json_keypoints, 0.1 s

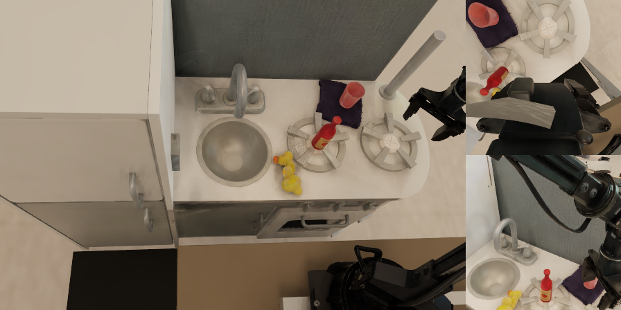R 279 -158 189, -1 5 -100, -64 -77 -4, 56. Camera -5 247 707, 39 -12 -91, -4 -99 11
{"arm": {"points": [280.0, -164.9, 308.6, 303.8, -129.3, 190.2, 255.1, -187.5, 187.3]}}

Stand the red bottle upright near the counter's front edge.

{"arm": {"points": [283.2, -154.0, 308.1, 307.1, -119.2, 189.6, 258.4, -177.5, 187.0]}}
